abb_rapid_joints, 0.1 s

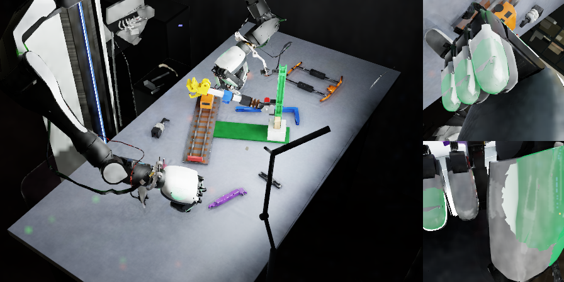R joints -50 -65 87 -24 35 -16, 459 -206 14, -25 67 -70, -93 -36 0, 37, tips 34 102 73, 35 41 79, 22 75 8, 38 73 -4, 53 71 -16. L joints 54 -62 91 -94 83 -139, 327 251 16, -23 9 -97, -35 -94 -1, 33, tips 26 -102 79, 26 -43 82, 19 -74 16, 36 -73 4, 52 -73 -7. Camera 999 -866 1044, -40 59 -70, 83 56 0
T_ROB_R: MoveAbsJ [-50.0,-65.4,87.2,-23.9,35.3,-15.8], vmax, fine, tool0;
T_ROB_R: g_MoveTo 37.1;
T_ROB_R: Set_thumb [33.5,102.4,73.3];
T_ROB_R: Set_index [34.7,40.7,79.0];
T_ROB_R: Set_middle [21.7,75.0,8.3];
T_ROB_R: Set_ring [38.1,72.6,-4.4];
T_ROB_R: Set_little [53.3,70.8,-16.1];
T_ROB_L: MoveAbsJ [53.5,-62.0,90.7,-94.5,83.2,-138.8], vmax, fine, tool0;
T_ROB_L: g_MoveTo 32.5;
T_ROB_L: Set_thumb [26.5,-101.8,79.4];
T_ROB_L: Set_index [26.0,-42.7,81.6];
T_ROB_L: Set_middle [19.1,-73.8,16.0];
T_ROB_L: Set_ring [35.5,-73.3,4.2];
T_ROB_L: Set_little [51.8,-73.2,-7.4];

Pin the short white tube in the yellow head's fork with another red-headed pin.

T_ROB_R: MoveAbsJ [-50.4,-66.0,87.5,-23.2,35.3,-16.4], vmax, fine, tool0;
T_ROB_R: g_MoveTo 33.7;
T_ROB_R: Set_thumb [33.5,102.9,73.4];
T_ROB_R: Set_index [34.7,40.4,79.1];
T_ROB_L: MoveAbsJ [54.2,-62.8,91.4,-94.7,83.1,-138.5], vmax, fine, tool0;
T_ROB_L: g_MoveTo 30.3;
T_ROB_L: Set_thumb [26.5,-101.9,79.4];
T_ROB_L: Set_index [26.0,-42.6,81.6];
